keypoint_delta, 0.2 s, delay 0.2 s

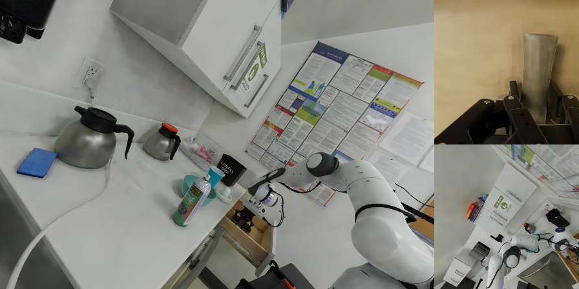R 474 524 967, -11 97 -20, -90 -1 44, 35. Camera 381, 9 15 98, 85 -53 0

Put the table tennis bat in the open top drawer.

R502510498473501519536502488
